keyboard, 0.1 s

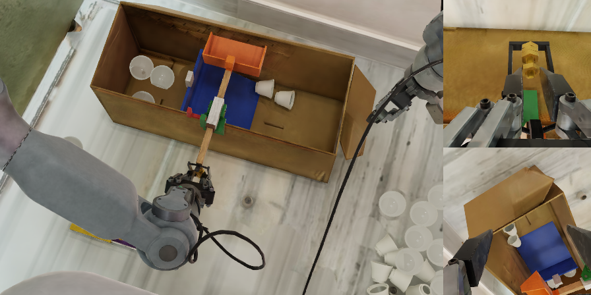R 291 881 357, -19 98 4, -66 -10 -75, 75. L -46 1029 269, 13 82 56, -97 0 23, 18. Camera 1211, 0 95 30, 100 0 0

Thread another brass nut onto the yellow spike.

L> a1 z14
